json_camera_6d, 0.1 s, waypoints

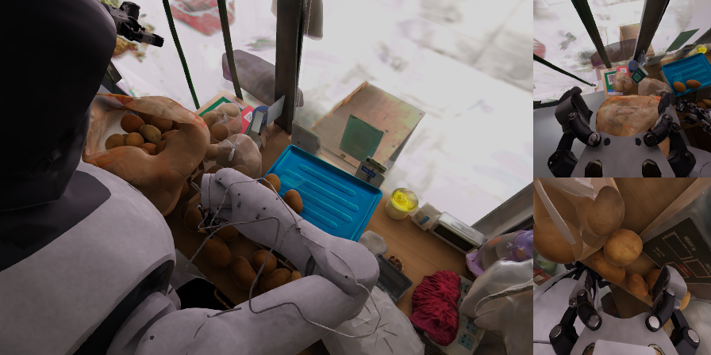R -110 142 926, -7 45 89, 100 0 7, 107. L -287 -370 786, 66 -11 75, 61 67 -43, 120. Camera 958, 0 -53 -85
{"right": {"position": [-0.110, 0.142, 0.926], "rotation": [-0.031, -0.895, 0.446, 0.997, 0.003, 0.075], "gripper": 0.107}, "left": {"position": [-0.287, -0.370, 0.786], "rotation": [0.452, -0.733, -0.509, 0.605, 0.671, -0.429], "gripper": 0.120}}

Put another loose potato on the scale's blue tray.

{"right": {"position": [-0.114, 0.145, 0.928], "rotation": [-0.028, -0.893, 0.449, 0.997, 0.006, 0.075], "gripper": 0.108}, "left": {"position": [-0.287, -0.370, 0.786], "rotation": [0.452, -0.733, -0.509, 0.605, 0.671, -0.429], "gripper": 0.120}}
